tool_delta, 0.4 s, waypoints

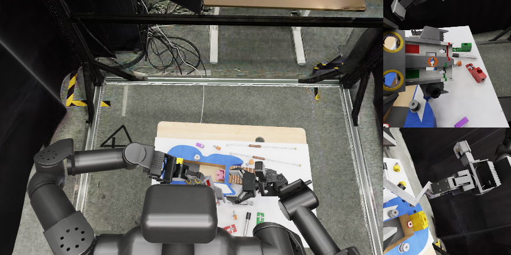R 150 1094 174, -94 33 7, 19 36 91, 106. L 32 1122 202, 69 72 -11, -71 70 9, 88. Camera 1364, 2 93 36, 100 -2 0

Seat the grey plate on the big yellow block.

R500500500500500500501 L486539483496497446459
